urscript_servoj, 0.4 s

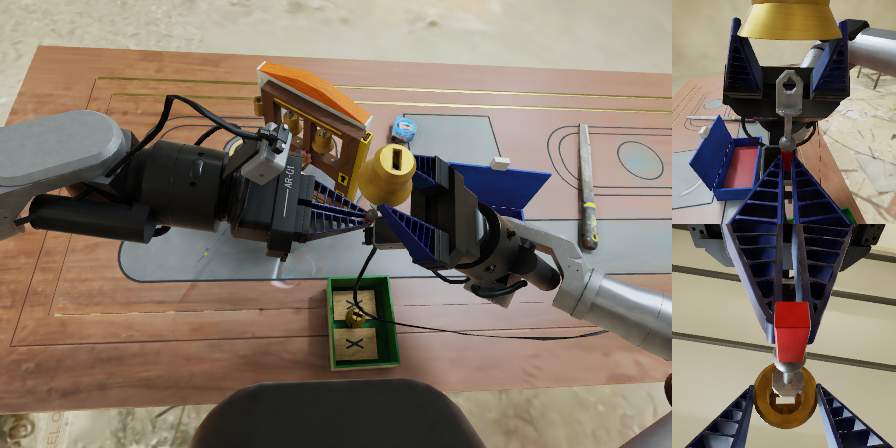R joints -66 -84 74 -116 -55 -72 118, 319 -90 436, 6 79 61, -98 15 -9, 52. L joints -105 74 -86 -108 14 -37 6, 327 -81 348, -12 -99 -12, -99 12 -4, 9. Camera 141 -7 723, 43 -10 -90, -5 -99 9
servoj([-1.1527, -1.4735, 1.2840, -2.0245, -0.9641, -1.2634, 2.0595]) # right
rq_move(127) # right
servoj([-1.8391, 1.2973, -1.4976, -1.8878, 0.2521, -0.6488, 0.1071]) # left
rq_move(234) # left

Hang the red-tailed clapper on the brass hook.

servoj([-1.1075, -1.3733, 1.3163, -1.9140, -0.8819, -1.3541, 2.0736]) # right
rq_move(228) # right
servoj([-1.8391, 1.2965, -1.4976, -1.8880, 0.2521, -0.6483, 0.1068]) # left
rq_move(255) # left
